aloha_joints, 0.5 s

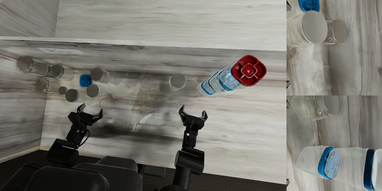R joints 44 -2 -15 -123 -12 16 2, 309 -359 116, 87 -16 -46, -18 -98 0, 107. L joints 57 10 2 -142 4 27 -4, 263 220 148, 82 -14 -56, -17 -99 0, 107. Camera 296 -165 949, 6 12 -99, 9 -99 -12
[0.994, 0.166, 0.036, -2.483, 0.071, 0.478, -0.068, 1.00, 0.776, -0.037, -0.270, -2.154, -0.217, 0.288, 0.027, 1.00]

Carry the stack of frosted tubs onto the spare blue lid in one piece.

[0.994, 0.166, 0.036, -2.483, 0.071, 0.478, -0.068, 1.00, 0.594, -0.009, -0.103, -1.885, -0.219, 0.014, -0.389, 1.00]
